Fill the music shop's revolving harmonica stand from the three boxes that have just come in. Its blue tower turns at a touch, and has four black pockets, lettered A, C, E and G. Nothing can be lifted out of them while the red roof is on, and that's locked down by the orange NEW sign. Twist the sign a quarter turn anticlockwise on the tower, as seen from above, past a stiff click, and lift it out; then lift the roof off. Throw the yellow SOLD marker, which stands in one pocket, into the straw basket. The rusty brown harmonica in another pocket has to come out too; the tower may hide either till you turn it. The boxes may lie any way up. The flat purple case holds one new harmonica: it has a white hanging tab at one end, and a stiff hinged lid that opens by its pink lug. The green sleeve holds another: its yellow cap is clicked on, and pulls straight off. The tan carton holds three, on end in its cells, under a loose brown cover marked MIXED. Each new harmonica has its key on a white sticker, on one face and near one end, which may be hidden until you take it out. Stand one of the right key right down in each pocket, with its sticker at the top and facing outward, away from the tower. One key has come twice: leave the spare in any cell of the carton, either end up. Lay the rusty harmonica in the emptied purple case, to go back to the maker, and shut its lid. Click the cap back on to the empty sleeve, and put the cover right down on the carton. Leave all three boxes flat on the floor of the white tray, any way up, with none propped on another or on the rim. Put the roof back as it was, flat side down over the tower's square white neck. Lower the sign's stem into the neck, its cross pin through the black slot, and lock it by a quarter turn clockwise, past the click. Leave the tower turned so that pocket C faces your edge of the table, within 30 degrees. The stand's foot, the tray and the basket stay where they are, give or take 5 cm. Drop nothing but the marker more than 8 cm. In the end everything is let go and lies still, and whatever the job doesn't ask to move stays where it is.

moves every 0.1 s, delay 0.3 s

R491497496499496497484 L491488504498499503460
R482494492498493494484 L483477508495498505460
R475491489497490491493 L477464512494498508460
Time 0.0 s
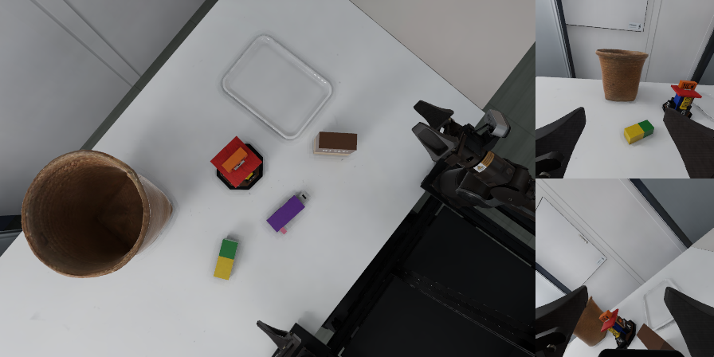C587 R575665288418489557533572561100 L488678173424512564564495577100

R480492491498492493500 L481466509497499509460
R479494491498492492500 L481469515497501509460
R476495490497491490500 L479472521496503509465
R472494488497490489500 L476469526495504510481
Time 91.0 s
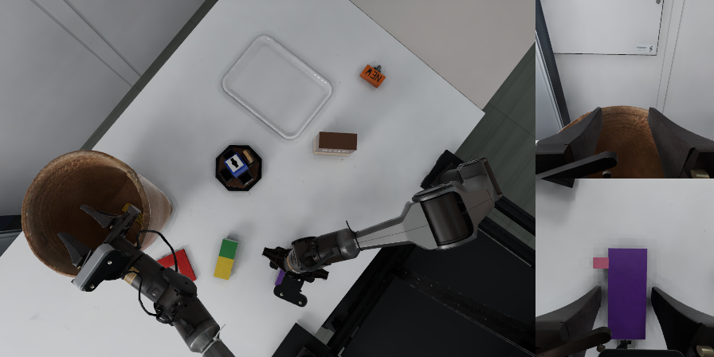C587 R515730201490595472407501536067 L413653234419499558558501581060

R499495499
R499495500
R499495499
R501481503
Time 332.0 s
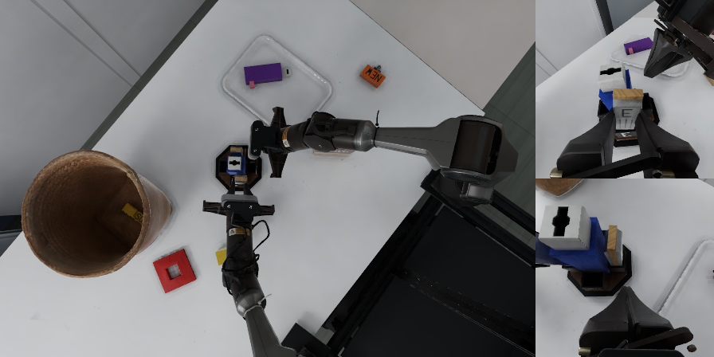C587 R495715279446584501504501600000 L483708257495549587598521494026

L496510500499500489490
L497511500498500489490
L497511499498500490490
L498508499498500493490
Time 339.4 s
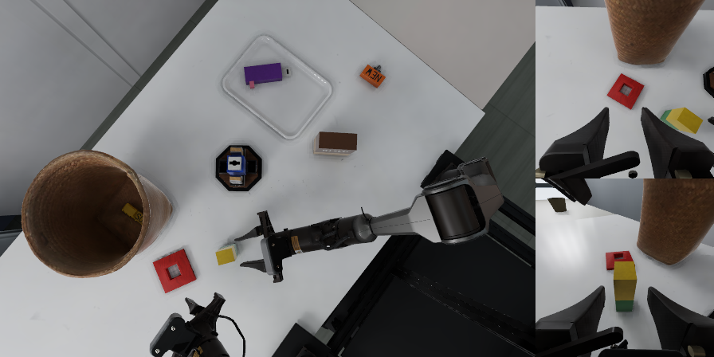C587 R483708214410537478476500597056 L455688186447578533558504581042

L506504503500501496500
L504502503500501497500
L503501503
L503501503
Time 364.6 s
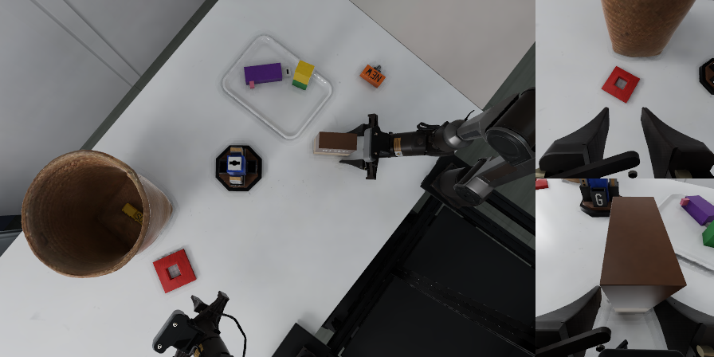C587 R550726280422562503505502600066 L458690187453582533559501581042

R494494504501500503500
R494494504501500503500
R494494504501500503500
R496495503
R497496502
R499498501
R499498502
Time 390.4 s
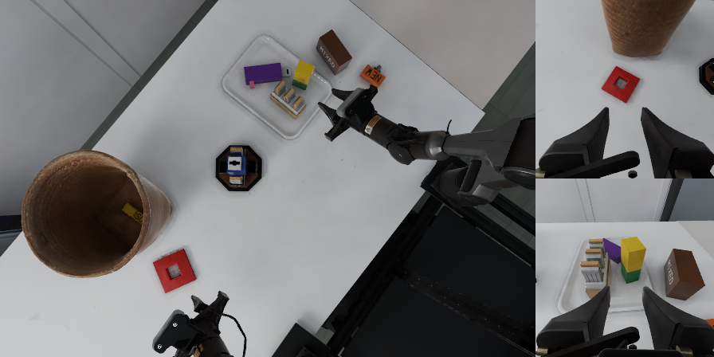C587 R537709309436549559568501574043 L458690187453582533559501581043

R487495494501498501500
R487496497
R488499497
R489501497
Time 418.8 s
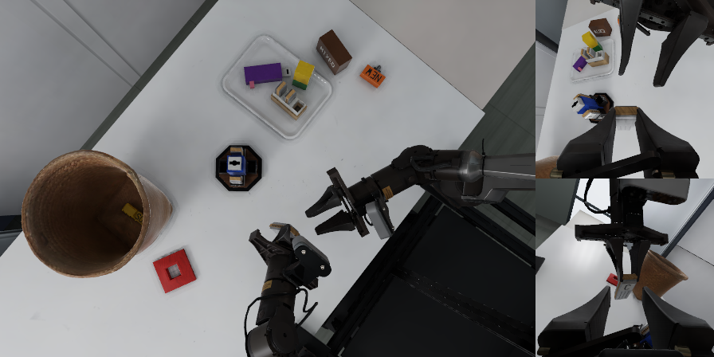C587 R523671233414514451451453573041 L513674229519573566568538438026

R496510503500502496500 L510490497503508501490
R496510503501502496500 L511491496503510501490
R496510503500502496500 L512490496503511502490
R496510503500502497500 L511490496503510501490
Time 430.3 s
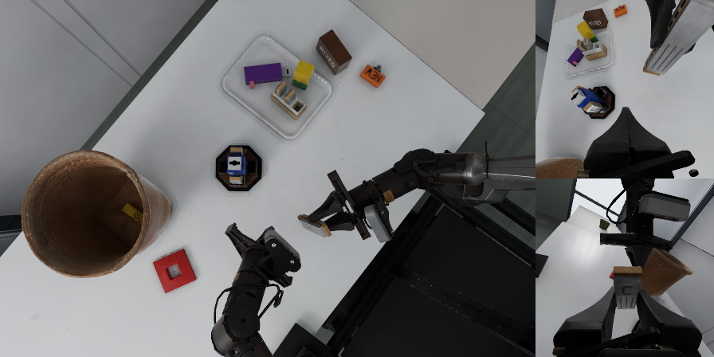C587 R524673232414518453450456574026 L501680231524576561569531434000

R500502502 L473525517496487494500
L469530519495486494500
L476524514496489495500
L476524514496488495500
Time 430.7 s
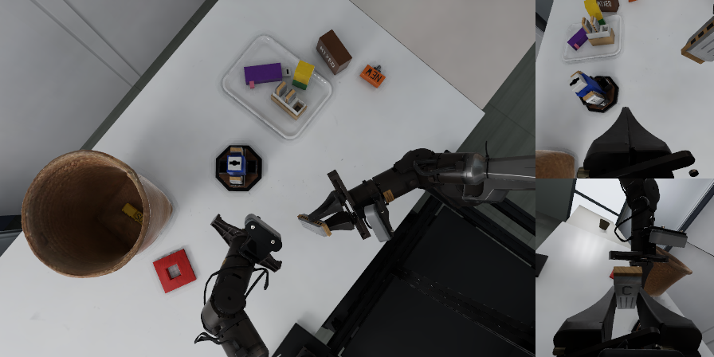C587 R524673232414518453450456574026 L494688235521578559577524441000

L474526515495488495500
L469531517494486494500
L475525512495489496500
L475525511495489496500
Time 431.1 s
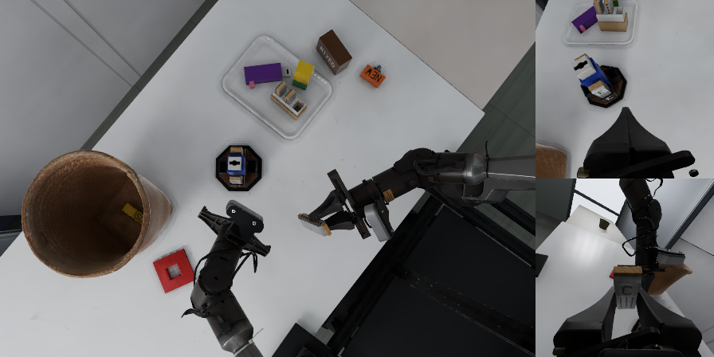C587 R524673233414519453450456575026 L487696240519580557585516450000

L473527514495488495500
L469531516494486494500
L476525511496489496500
L484527513497491497500
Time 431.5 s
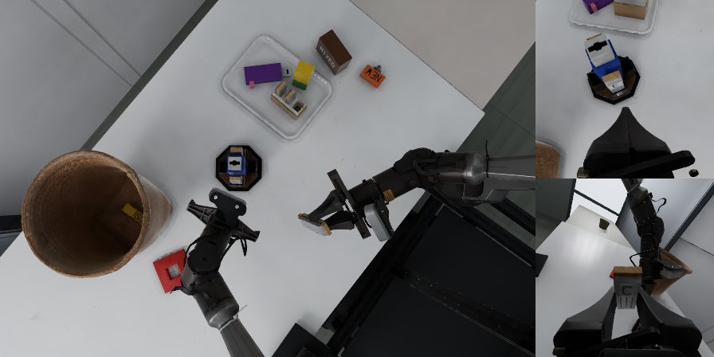C587 R524673233414519453450456575026 L479704245517582555591508459000

L490530517497493498500
L497533521498495499500
L504534522499497499500
L506523516
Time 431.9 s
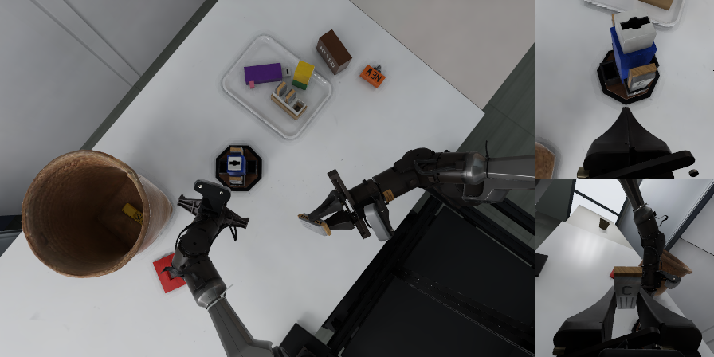C587 R524673233414519453450456575026 L472712249515584552595502469000

L503512510
L506504504
L510502502
L514502500
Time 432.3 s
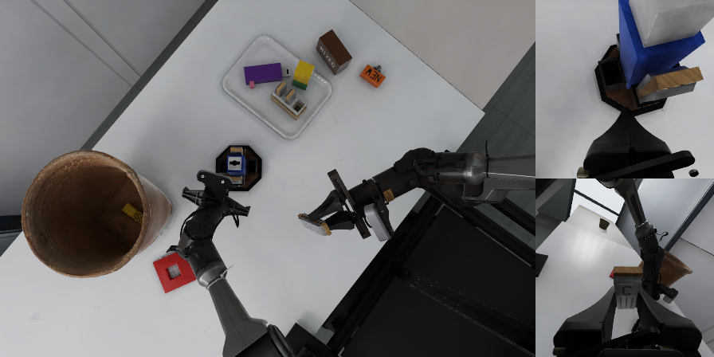C587 R524673233414519453450456575026 L473722255515585551596500471000

L517502498
L517501499
L518501499
L518501501
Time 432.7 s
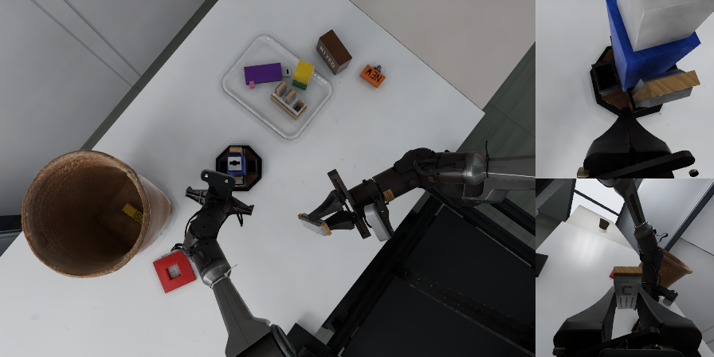C587 R524673233414519453450456575026 L475722255514585551596501472000

L518501502
L518501504500501500500
L518501505
L517501506
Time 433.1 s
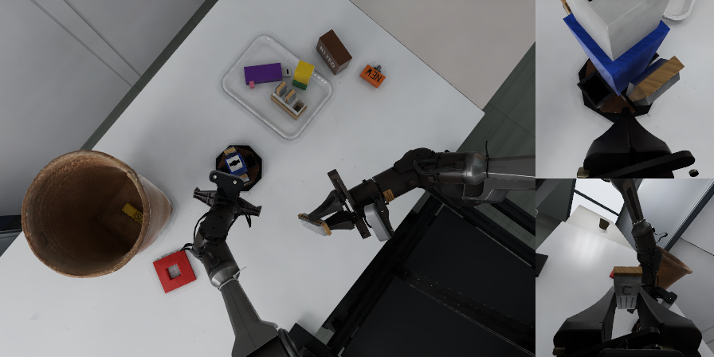C587 R524673233414519453450456575026 L480722254514585551596501472000

L516501506
L516501507
L516501507
L511501504
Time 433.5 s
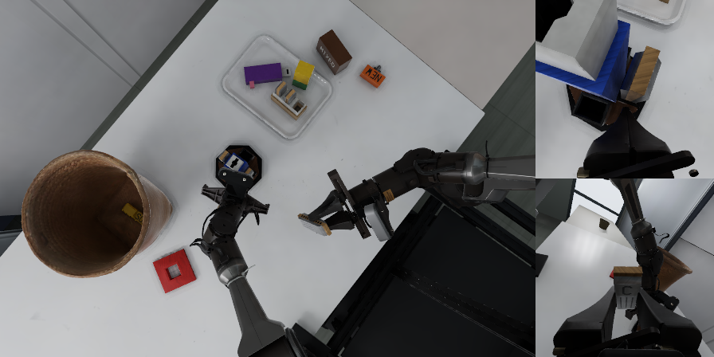C587 R524673233414519453450456575026 L485722256515585551596501471000

L506501502
L502495493
L501490487
L501490486
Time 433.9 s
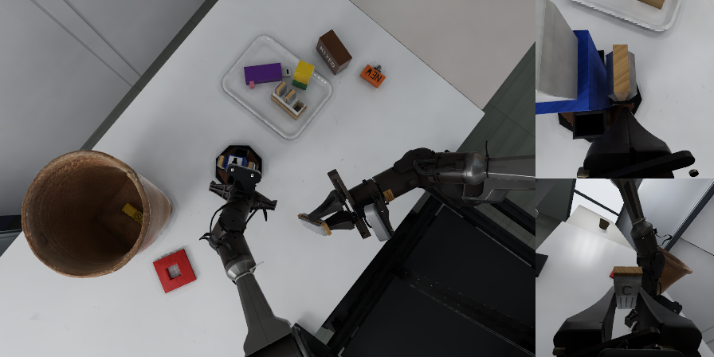C587 R524673233414519453450456575026 L489722258515585551596500471000

L502490488
L501492488
L500493489
L500495489
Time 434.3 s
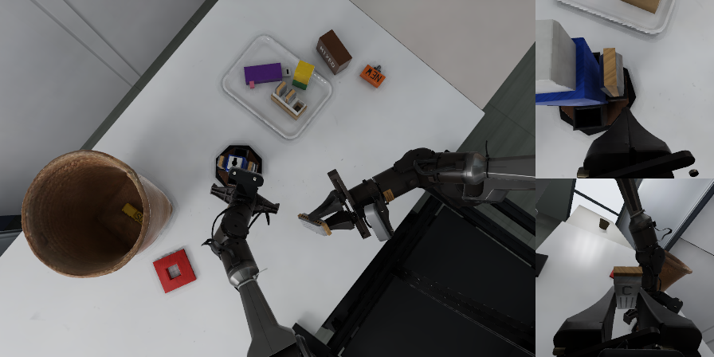C587 R524673233414519453450456575026 L490719256515584552596501471000

L501496490
L502496490
L502496490
L501497491
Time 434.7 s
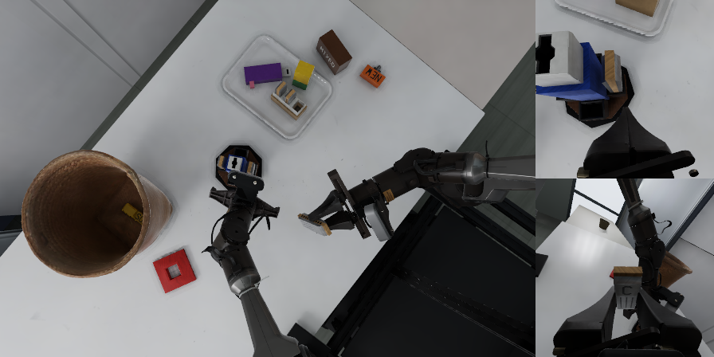C587 R524673233414519453450456575026 L490715254513584552596503471000

L500500492
L500502494
L501503495
L501503495
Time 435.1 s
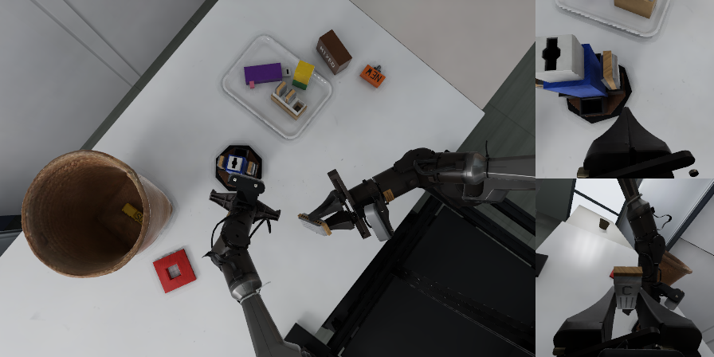C587 R524673233414519453450456575026 L490713252513584552596503471000

L501503495
L501503495
L501503495
L500503496
L500502496
L500502496
L500502496
L500502496
L500502496
L500502497
L501502498
L500501499
L500501499
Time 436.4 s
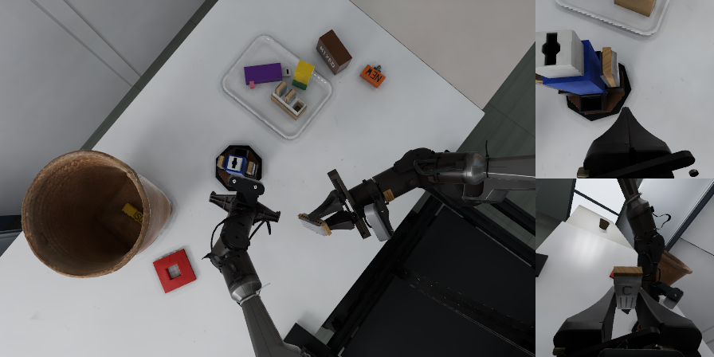C587 R524673233414519453450456575026 L490713251514584552596502471000

L486501499500503500500
L471500500500505500500
L461500502500507501500
L458501503500508501500
L458502502500509501500
L461503502499509500500
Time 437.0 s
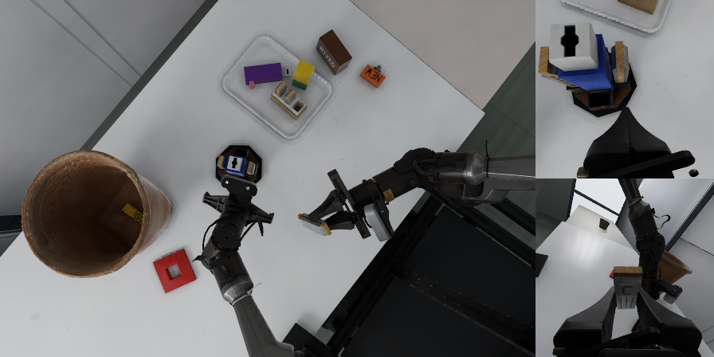C587 R524673233414519453450456575026 L485713251515584551595501470000

L474511507499507500500
L488519512499505500500
L502526516500504500500
L510529518
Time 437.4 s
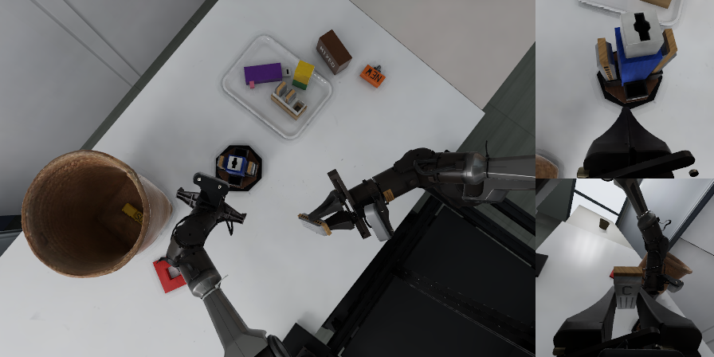C587 R524673233414519453450456575026 L471713252519584550593501463000

L510520515
L505509513
L506502507502499501500
L510501504502497501500
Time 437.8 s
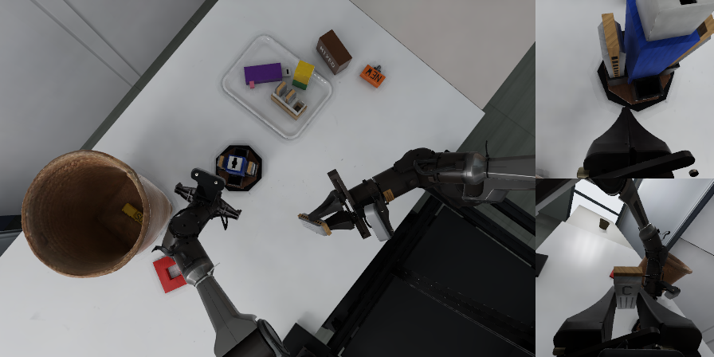C587 R524673233414519453450456575026 L470721254522585547591499459000

L512501501502493501500
L514500500502490501500
L515499501502488500500
L515499501502487500500
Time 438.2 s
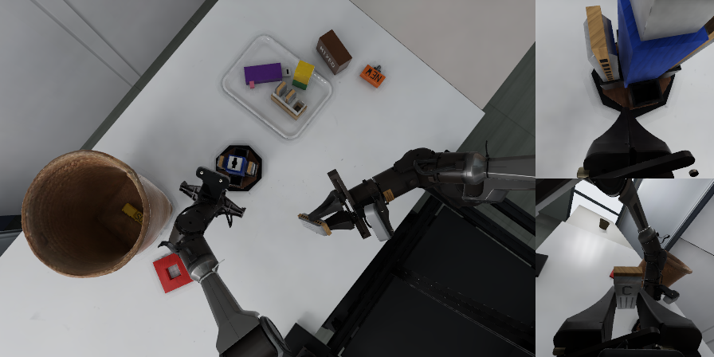C587 R524673233414519453450456575026 L472723255521585548592500461000

L516499503502487499500
L516499503501486499500
L516499505501486500500
L516499505502486500500
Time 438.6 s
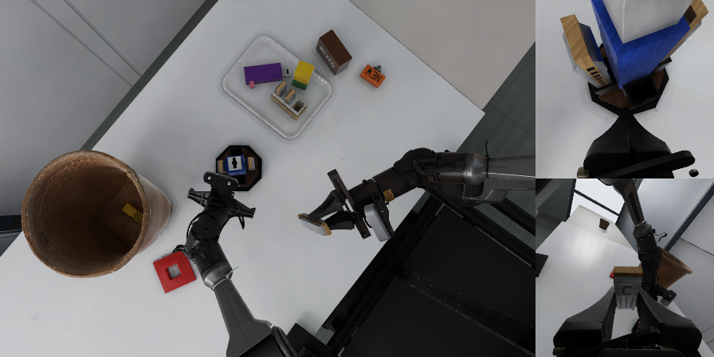C587 R524673233414519453450456575026 L477723253514585550596501472000

L515499506502486500500
L514499506501486500500
L514499508501486500500
L513499509501486501500
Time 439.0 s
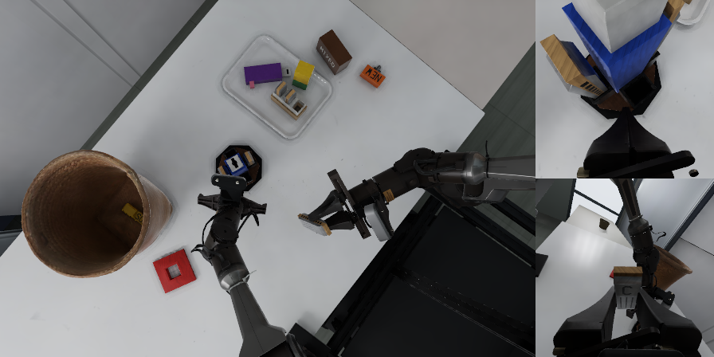C587 R524673233414519453450456575026 L481723253506585552599500487000

L513499510502486501500
L512499511502486501500
L508498509502491501500
L504498506502495501500
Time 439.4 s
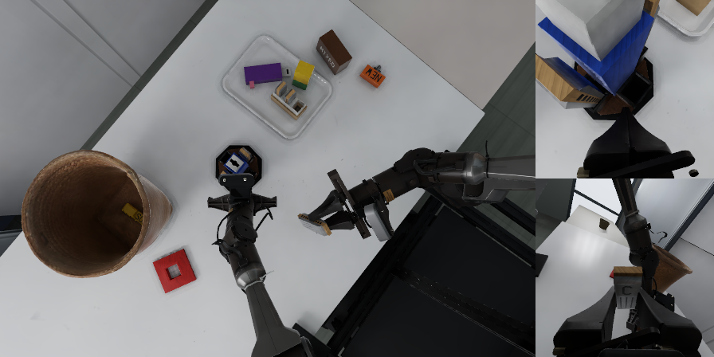C587 R524673233414519453450456575026 L486723255499585552600500503000

L502491497
L502484489
L505476483
L507472481
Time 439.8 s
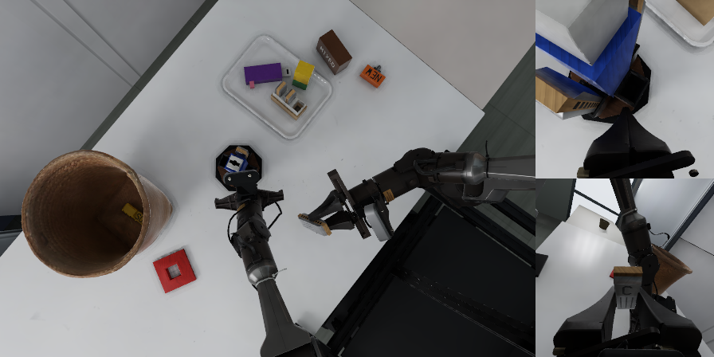C587 R524673233414519453450456575026 L488723256493586551599500513000

L505481487
L502491493
L501499498
hold
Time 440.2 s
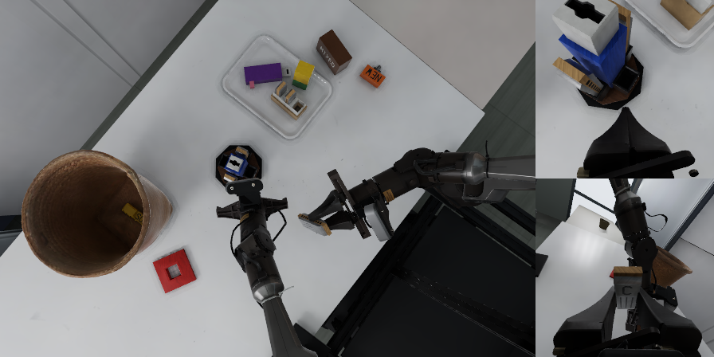C587 R524673233414519453450456575026 L490715251492584553599500513000

hold
hold
R503504505497504499490 L489492494
R505508511494509497490 L478483488
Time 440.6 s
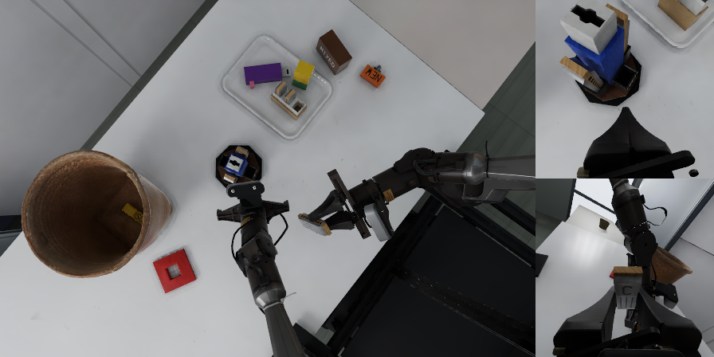C587 R524673233414519453450456575026 L491714250492584553599500513000

R506509514493511497490 L472479485
R504507516492512497490 L473473485
R502505516492513498490 L475469485501501501500
R500504515493512498490 L477469486
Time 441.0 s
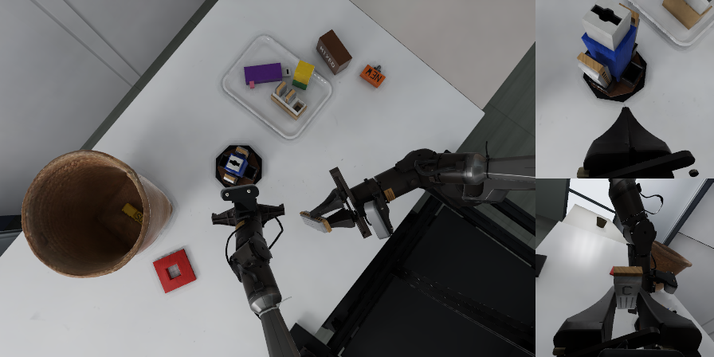C587 R525676235412520457453461579026 L487711246492585552599500514000

R498505515493512498490 L483466484
R496507515492513497490 L488464482
R496508514493512496490 L491465482
R493512515492512495490 L506469485
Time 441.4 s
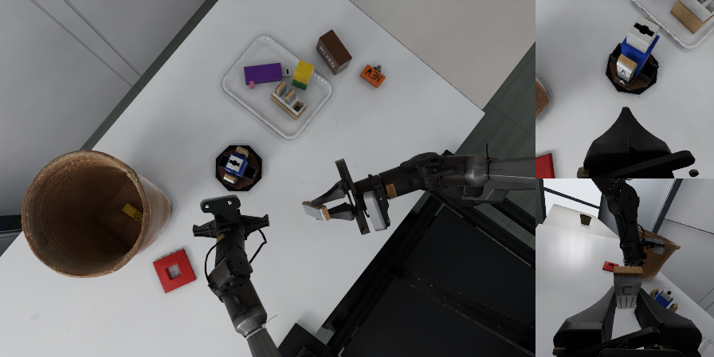C587 R526679240407519468463472589026 L479703241492585552599500515000

R491513515492513495490 L520472487
R491512513493511495490 L525478489
R490511513493511496490 L534490495
R487510513492512496490 L540500501
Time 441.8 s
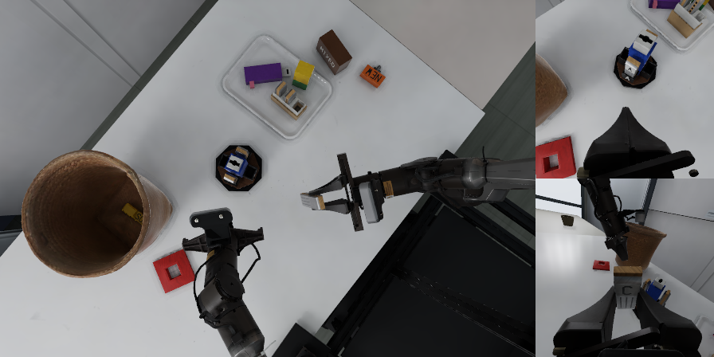C587 R524682246404521479476482595026 L477692235492584553599501514000

R485507512493511497490 L540504505
R481507515491513496490 L524502505
R477510517490515495490 L509499505
R472512517488517494490 L502498505
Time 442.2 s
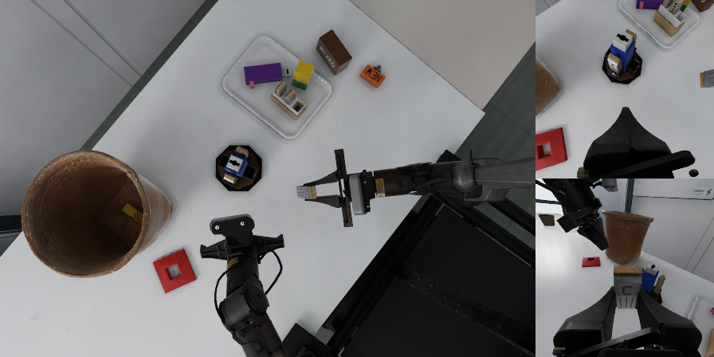C587 R521687250404525491488493599026 L489688232492585552599501513000

R469513518488517494490 L499498505
R466513517488517494490 L499498504
R464513517488517494490 L500498504
R475507509492511496490 L500498504
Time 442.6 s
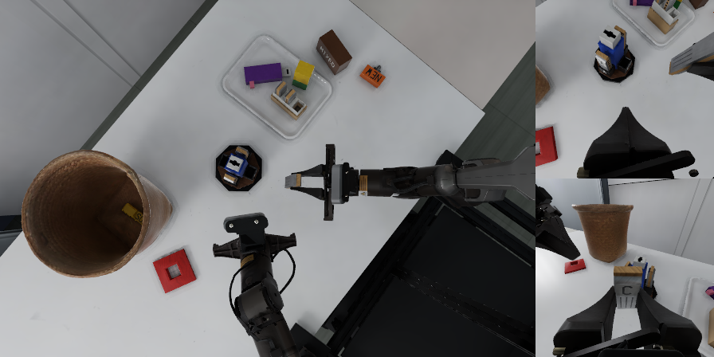C587 R513691257405530505507505600026 L493689233492585551599501514000

R476506507493509497490 L500498504
R476506505494507497490 L500498504
R474505504494507497490 L500498504
R478504503495506497490 L500498503
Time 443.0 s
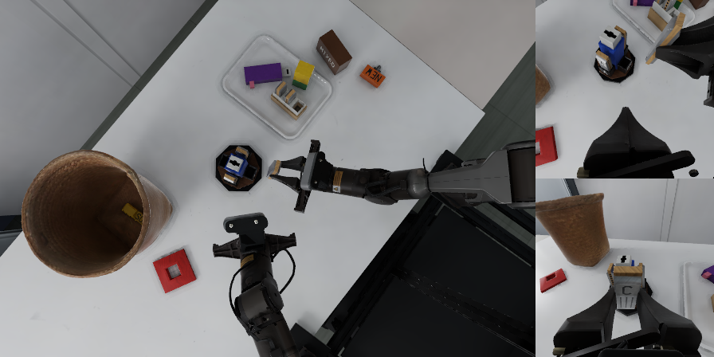C587 R503695263409537518526517595026 L493689233492585551599501514000

R483505501496504498490 L500499502
R487507499498502498490
R490507497499501499490
R491505497499500499490
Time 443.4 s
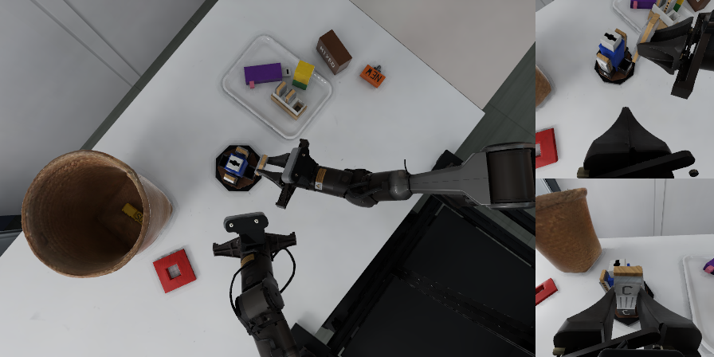C587 R496698266412541524536522591026 L493688233492585552599501514000

R491503496
R491502496499500500490
R491502497
R493501497
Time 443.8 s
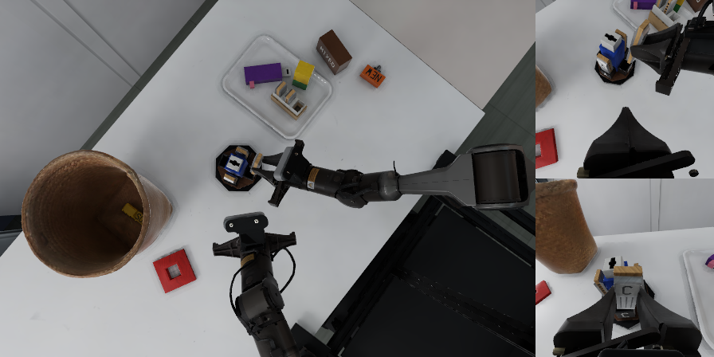C587 R494702267414544526539524589026 L493688233491585553599501514000

R495499496
R496497495
R496495495
R496495495
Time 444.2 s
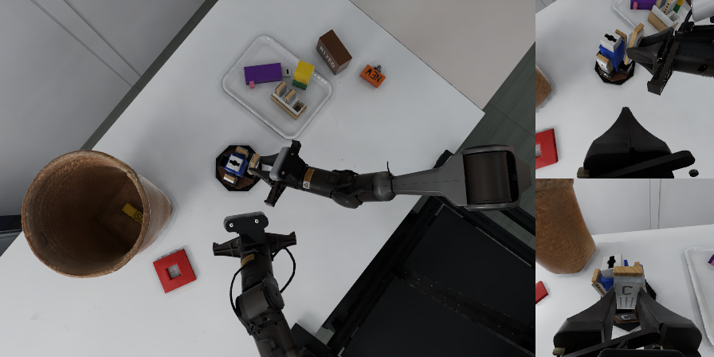C587 R492704267414544527540524589026 L493688233491585553599501514000

R496494496
R496495496
R496495495
R496495495
R496494495
R496494496
R496494495
R496494495
R496495495
R496495495
R496494495
R495497494499498499490
R494500493500497498490
R495500493500496498490
R497500494500497499490
R497498495
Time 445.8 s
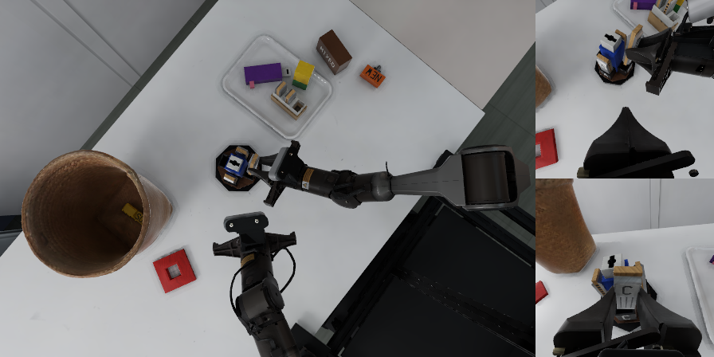C587 R491704267415545526540524589026 L493688233491585553599501514000

R497496496
R497496496
R497496496
R497496496
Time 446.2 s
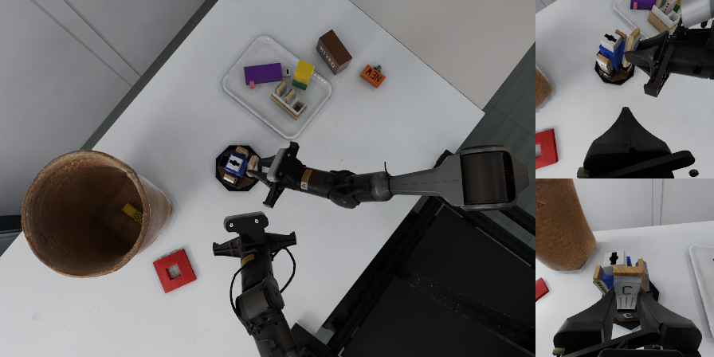C587 R491705266415547525539524589026 L493688233491585553599501514000

R497496496
R497496497
R498497497
R499498498
R499498498
R499498499
R499498499
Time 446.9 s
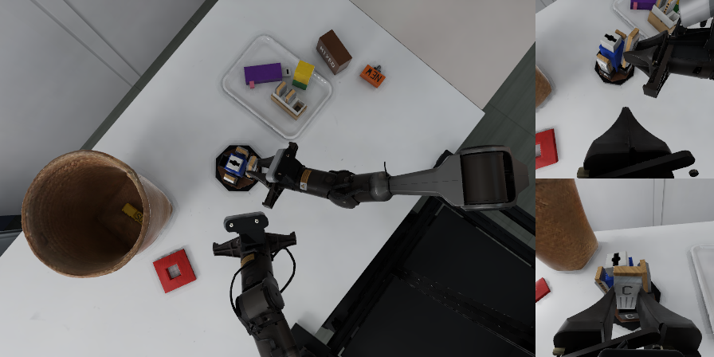C587 R491705266415547524538524589026 L493688233491585553599501514000

R499498498
R499498499
R499498499
R500498499
R500498499
R500498499
hold
R500502499
R499506500501500500490
R500508500
R500510500
R500509500
R501509501
R501506501
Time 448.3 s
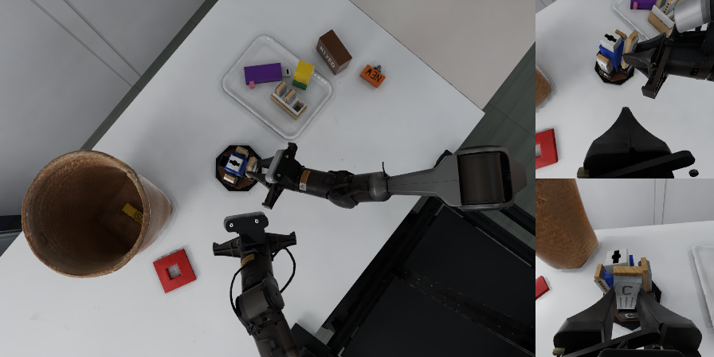C587 R490706266415547524538523590026 L493688233491585553599501514000

R502504501
R503503502
R503503503
R504504503502500499490
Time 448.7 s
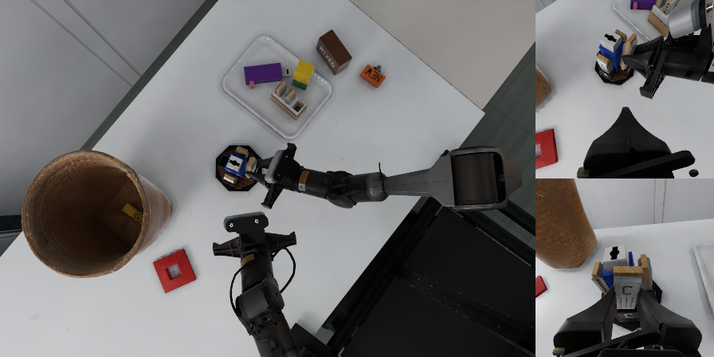C587 R490708266415546524538524589026 L493688233491585553599501514000

R504504503503500499490
R504506502505500498490
R503507500507501497490
R502508499509501497490
